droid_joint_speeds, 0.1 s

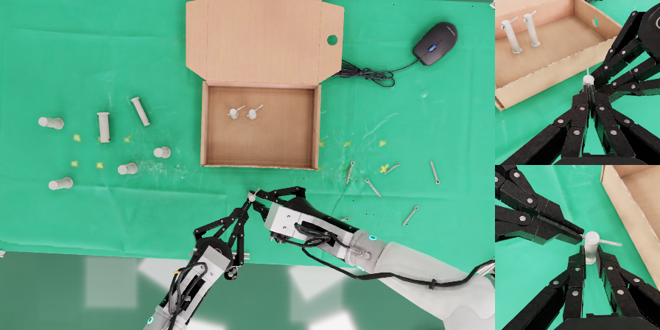R joints 50 -67 -38 51 -83 -45 -9, 353 -4 26, 25 69 -68, 94 -33 0, 13. L joints -13 74 25 -66 21 22 69, 337 13 61, 73 -51 -45, -57 -82 0, 2. Camera 455 -1 871, -4 1 -100, 1 -100 -1

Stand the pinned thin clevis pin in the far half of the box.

[0.00, 0.00, 0.00, 0.00, 0.00, 0.00, 0.00, 1.00, -0.01, 0.00, 0.01, 0.00, 0.00, -0.01, 0.00, 1.00]
